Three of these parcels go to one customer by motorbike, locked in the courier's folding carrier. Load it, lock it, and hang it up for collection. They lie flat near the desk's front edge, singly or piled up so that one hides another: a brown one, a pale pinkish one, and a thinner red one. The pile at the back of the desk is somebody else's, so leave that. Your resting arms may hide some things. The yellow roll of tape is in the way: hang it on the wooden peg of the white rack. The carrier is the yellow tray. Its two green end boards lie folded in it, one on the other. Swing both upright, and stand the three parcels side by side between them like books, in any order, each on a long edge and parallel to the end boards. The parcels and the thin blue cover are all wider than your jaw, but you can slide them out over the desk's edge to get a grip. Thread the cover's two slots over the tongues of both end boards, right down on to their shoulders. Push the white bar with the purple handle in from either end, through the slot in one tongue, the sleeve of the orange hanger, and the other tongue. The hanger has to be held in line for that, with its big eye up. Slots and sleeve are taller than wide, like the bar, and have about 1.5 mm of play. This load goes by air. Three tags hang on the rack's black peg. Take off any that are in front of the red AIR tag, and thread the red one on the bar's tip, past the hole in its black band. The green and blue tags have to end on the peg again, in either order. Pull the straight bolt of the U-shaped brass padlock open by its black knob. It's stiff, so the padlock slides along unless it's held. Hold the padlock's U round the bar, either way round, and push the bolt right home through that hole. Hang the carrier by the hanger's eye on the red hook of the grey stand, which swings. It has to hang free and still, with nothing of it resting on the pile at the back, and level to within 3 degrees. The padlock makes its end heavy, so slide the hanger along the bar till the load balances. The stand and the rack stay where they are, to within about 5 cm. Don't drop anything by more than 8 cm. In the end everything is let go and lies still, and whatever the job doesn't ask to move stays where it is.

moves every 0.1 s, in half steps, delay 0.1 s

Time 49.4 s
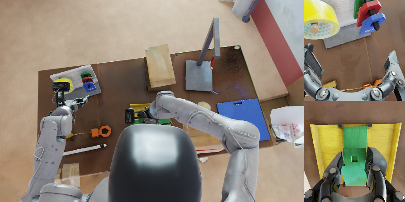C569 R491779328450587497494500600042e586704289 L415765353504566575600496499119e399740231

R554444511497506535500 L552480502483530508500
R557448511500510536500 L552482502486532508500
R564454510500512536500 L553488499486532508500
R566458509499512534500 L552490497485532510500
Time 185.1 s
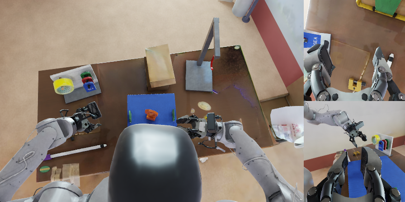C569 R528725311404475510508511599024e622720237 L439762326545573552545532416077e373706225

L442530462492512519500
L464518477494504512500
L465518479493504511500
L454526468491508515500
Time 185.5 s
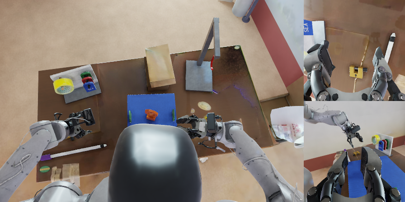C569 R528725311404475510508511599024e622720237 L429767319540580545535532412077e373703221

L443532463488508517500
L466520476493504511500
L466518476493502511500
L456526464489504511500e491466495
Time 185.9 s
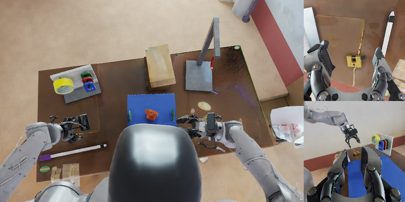C569 R528725311404475510508511599024e622720237 L420772314534586538528529409077e373702218

L445532459486504514500e489456499
L463522473490504510500
L468522472489502509500
L459528464485500510500
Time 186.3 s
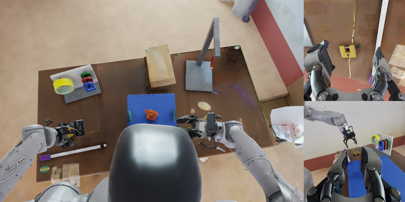C569 R528725311404475510508511599024e622720237 L412777307528591530523524406077e372696217

L446534458483498511500e492466503
L467520475491500507500e490464510
L466522470489500509500
L457528462485500510500
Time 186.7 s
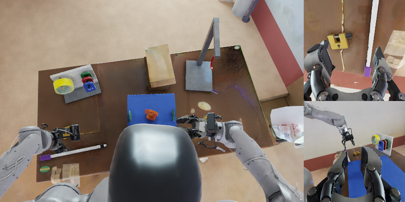C569 R528725311404475510508511599024e622720237 L404782300522595522522517404077e371692218

L451532460483498511500
L466520473489498506500e494474515
L476516476491500505500e492470516
L473518475489500506500
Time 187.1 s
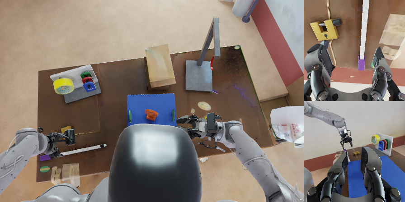C569 R528725311404475510508511599024e622720237 L396787294517598513523509403077e370689219

L475518479489500506500
L481514482492500503500
L486510486494500502500
L487508487495500504500
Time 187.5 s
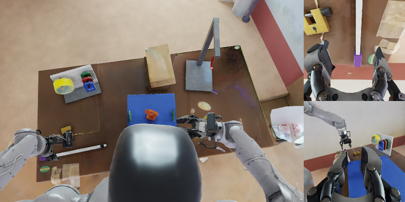C569 R528725311404475510508511599024e622720237 L391790290513599508523504403077e369687221

L489508489
L491508489496500501500
L491508489494498502500e497492510
L490508490
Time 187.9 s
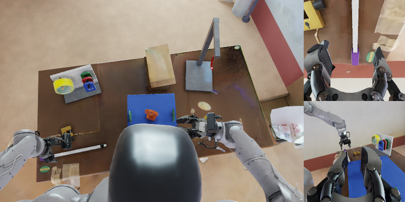C569 R528725311404475510508511599024e622720237 L389791288512599505523502403077e369686221

L493504495
L498502497
hold
hold
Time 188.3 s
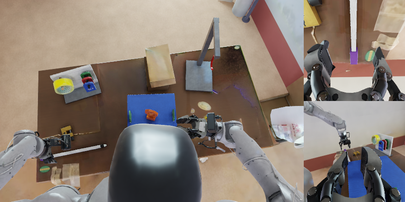C569 R528725311404475510508511599024e622720237 L388792287511599504523501403077e369686222

hold
L503522500498500501463
L506538501498500501463
L506540498497502500475
L503532500500502500493
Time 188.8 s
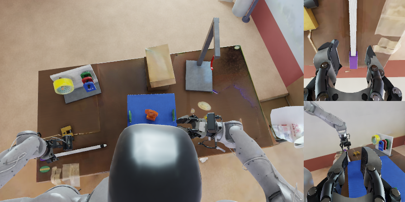C569 R528725311404475510508511599024e622720237 L389797287511599504524501403044e368685226

L501516502
L501512502
L502516503
L501516502
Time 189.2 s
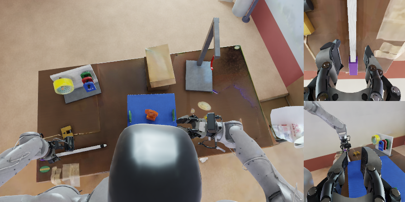C569 R528725311404475510508511599024e622720237 L389801287511599504523501403040e368684231

L502516499
L500516500
L502516499
L502512499
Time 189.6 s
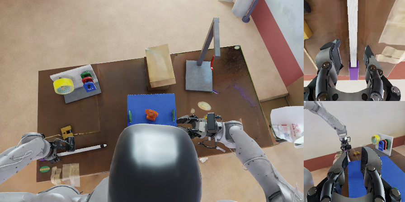C569 R528725311404475510508511599024e622720237 L389804288511599504523502403040e368683235

L500506497
hold
hold
hold
L500502500500500500460
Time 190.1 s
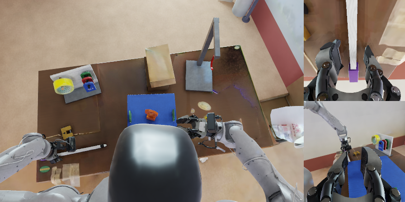C569 R528725311404475510508511599024e622720237 L390805287511599504523501403040e368683237

L500502500500500500460
L500500500500500500473
L500500500500500500488
L500500500500500500488
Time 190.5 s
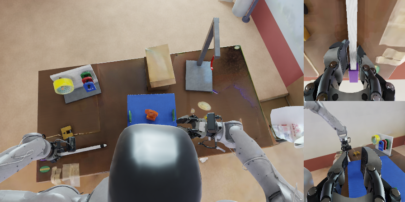C569 R528725311404475510508511599024e623718239 L389805287511599504523501403012e368683237

L500500500500500500488
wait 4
Re510478515
Re518452529
Re520440538
Re515438539
Re512436541
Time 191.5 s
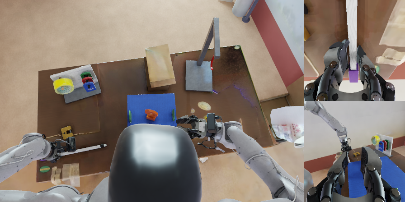C569 R528725311404474511508512599024e625711243 L389805287511599504523501403012e368683237

Re506436543
Re502438544
Re498440545
Re492440547
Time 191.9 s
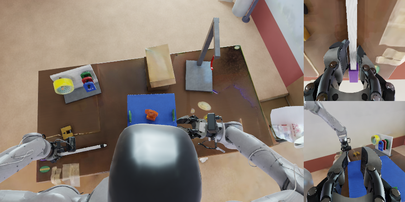C569 R528726311404474511509512599024e626699251 L389805287511599504523501403012e368683237

Re486440550
Re480442549
R496500498e477446549
R496502498e472448548
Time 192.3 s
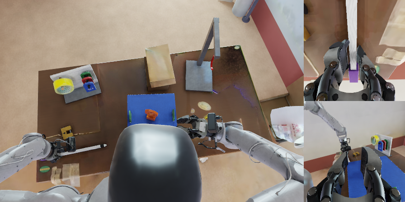C569 R528725311404474512509512599024e623687260 L389805287511599504523501403012e368683237

R496502498e467450549
R496502498e462452548
R496502498e459454548
R496504498
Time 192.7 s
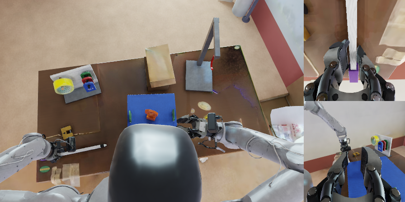C569 R528725312404474512509512599024e618678269 L389805287511599504523501403012e368683237

R498504497
hold
hold
hold
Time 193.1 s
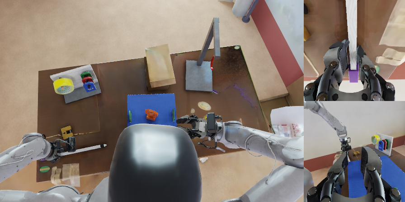C569 R528725311404475511508511599024e615675272 L389805287511599504523501403012e368683236

R500500500502500499523 L503470500
R500500500502500499523 L506440501
R500500500500500500514e518518484 L511424514505496496490
Re521524478 L508448517508496497490
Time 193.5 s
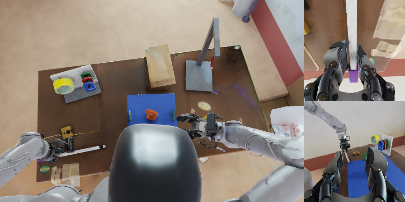C569 R528725311404476510508511599045e615676271 L390798286510599502523499403012e368685229

L533474522514490492490
L562484520518482484490
L550488514513488487490
Re513518484 L548484513512492483490
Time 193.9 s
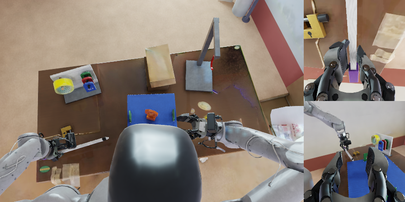C569 R528725311404475511508511599046e618678269 L397793289517598512531506405012e369687220

Re515520483 L561478523514492476490
L551480519512494480490
L548476518512496480490
L559468522513496474490
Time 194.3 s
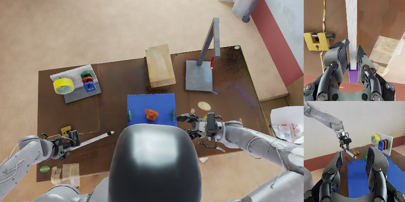C569 R528725311404475511508511599046e620680266 L408789293531592522538509408012e371689216

L549472520511498479490
Re508514488 L549470520512498480490
Re510516487 L557464521513496474490
L551468519511498479490
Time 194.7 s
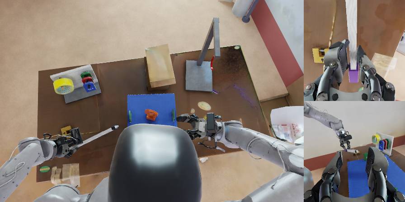C569 R528725311404476510508511599046e620681266 L417783296544585529541510409012e372690213

L546468520511498479490
L556462522513498474490
L546466520511498479490
L548466518511500479490
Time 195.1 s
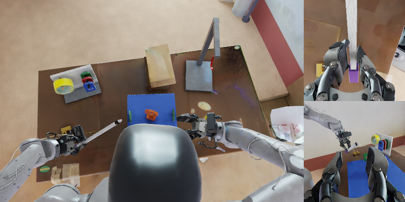C569 R528725311404475511508511599046e621682265 L427777299557574536544510411012e373692211

Re505510493 L556460522513498474490
Re507512492 L548466518511500479490
L549464517511500479490
L555458521513500474490
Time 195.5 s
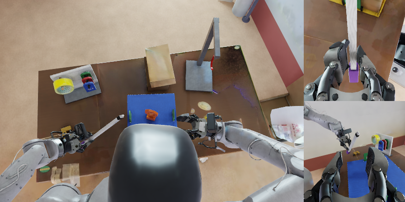C569 R528725311404475510508511599046e621683264 L437770303567561542546509412012e373694211

L549462517510500477490
L549462517508500478490
L556456519511502476490
L555458518513502477490
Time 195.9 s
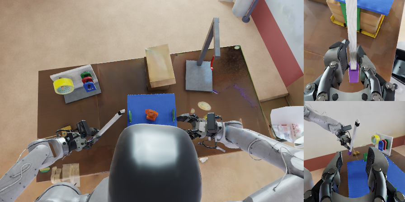C569 R528725311404475511508511599046e622683264 L447763307576546546548507413012e373697213

L554458516510502477490
L561454516510504477490
L562452517510504477490
Re505510493 L539468510506504485490e506526511
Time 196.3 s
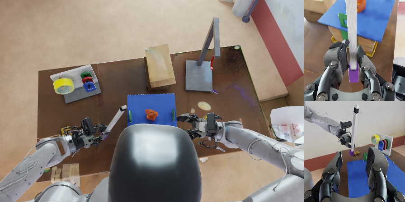C569 R528725311404475511508511599046e622683264 L458755310583529548548505413012e373700218

Re505510493 L537468509506504488490e507528509
L548458513506504482490
L560448514507508479490
L540462512504506486490
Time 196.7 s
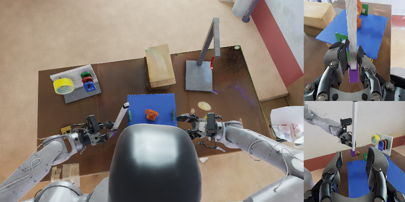C569 R528725311404475511508511599046e622684263 L467748312587518546546503411012e374706221

L540462509506506488490
L550456509504508486490
L559446510504512482490
L539460507504508486490
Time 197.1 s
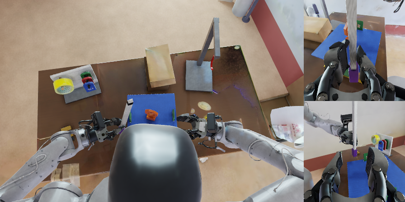C569 R528725311404475511508511599046e622684263 L477740313591508541541500409012e376712225

L537462509503508490490
L548456506503512490490
L556444507503516488490
L538462506503510490490
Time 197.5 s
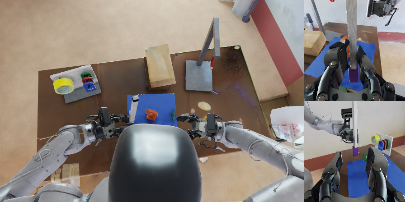C569 R528725311404475511508511599046e622684263 L486733314594501534534498406012e379719231

L537462504502512493490
L548456500498518494490
L555442502501520492490
L535460503503514495490
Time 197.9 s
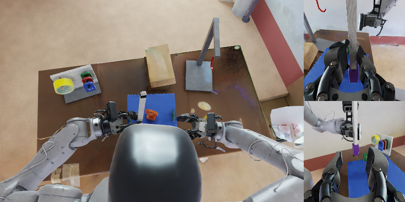C569 R528725311404475511508511599046e622684263 L496724314598495522521495402012e384725240

L535460503501514494490
L547454501498518494490
L551446500499520493490
L536460500502514496490
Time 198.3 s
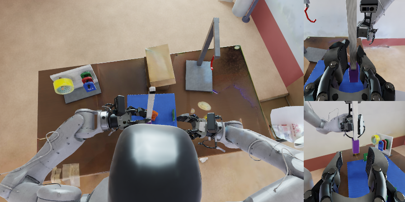C569 R528725311404475511508511599046e622684263 L503717314599492512511493401012e388728249

L528468500500512497490
Re503508495 L528470500499512496490
Re503510495 L527470502502510496490
L523476500500508497490e509492534
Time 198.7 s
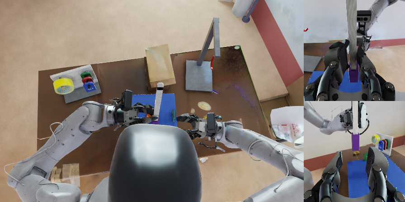C569 R528725311404475510508511599046e622685262 L509711314599490503502492400012e392730257

L517480499500508497490e505488529
L513486500
L511486501502504499490
L513486500499504498490
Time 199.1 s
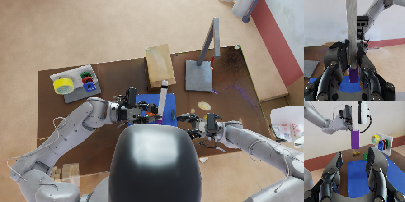C569 R528725311404475511508511599046e623685262 L513708314599489499498492400012e394729262

L511486501499504498490
L510486500502504499490
L507490499
L504494499
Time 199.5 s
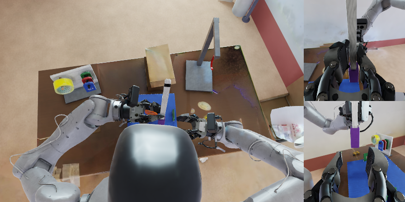C569 R528725311404475511508511599046e623685262 L515706314599488496495492400012e396729265

Le496490508
Le496490508
hold
hold
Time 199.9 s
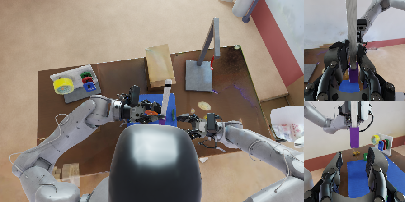C569 R528725311404475511508511599046e623685262 L515706314599488496495492400012e395728265

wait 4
R474494503
R454490503
R449486500
R459490499501496502500
